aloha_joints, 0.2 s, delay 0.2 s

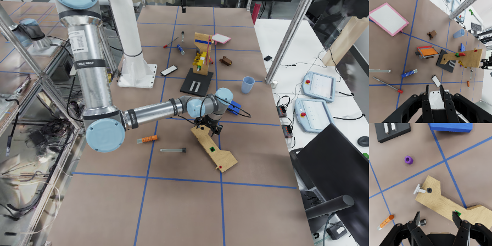R joints 63 -81 94 -90 136 -41, 495 -559 109, -19 3 -98, 90 -39 -19, 88. L joints -52 -83 -138 -116 -132 -81, 328 323 345, 9 -45 -89, 17 -87 46, 33. Camera 414 -1141 1008, -3 58 -82, 100 6 0
[-0.903, -1.441, -2.403, -2.031, -2.309, -1.406, 0.38, 1.108, -1.417, 1.642, -1.572, 2.369, -0.721, 1.00]

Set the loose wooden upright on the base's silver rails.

[-0.903, -1.441, -2.403, -2.031, -2.309, -1.406, 0.37, 1.237, -1.370, 1.504, -1.652, 2.481, -0.078, 1.00]
